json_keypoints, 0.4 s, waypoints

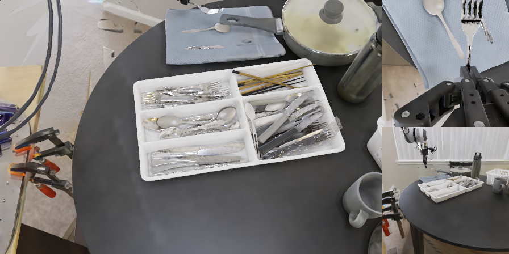R 536 473 141, 5 0 -100, -45 -89 -3, 7. Camera 517 -243 766, 1 45 -89, 100 -6 -2
{"arm": {"points": [529.4, 472.5, 261.0, 541.8, 484.9, 141.5, 529.8, 461.1, 140.8]}}

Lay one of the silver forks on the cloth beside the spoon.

{"arm": {"points": [552.3, 517.2, 178.2, 561.3, 527.3, 58.6, 561.0, 506.9, 58.6]}}
